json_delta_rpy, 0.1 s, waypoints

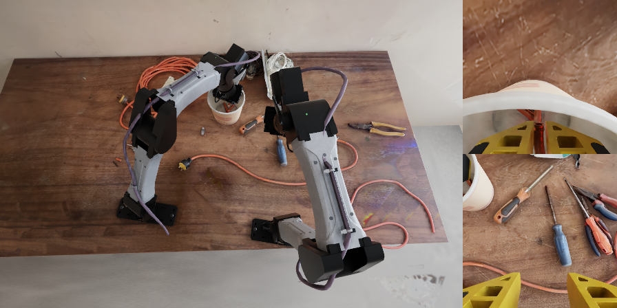R 276 -156 254, 45 -1 -89, 1 -100 1, 33. L 449 9 83, 27 -11 -96, -25 -97 3, 7. Camera -46 -70 826, 35 5 -94, 16 -99 0

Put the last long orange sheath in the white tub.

{"right": {"position": {"x": 0.0, "y": -0.1, "z": 0.5}, "rotation": {"roll": -0.3, "pitch": -0.3, "yaw": -0.4}, "grip": 0.36}, "left": {"position": {"x": -5.6, "y": 5.8, "z": -23.3}, "rotation": {"roll": 2.3, "pitch": 2.1, "yaw": 0.5}, "grip": 0.00}}
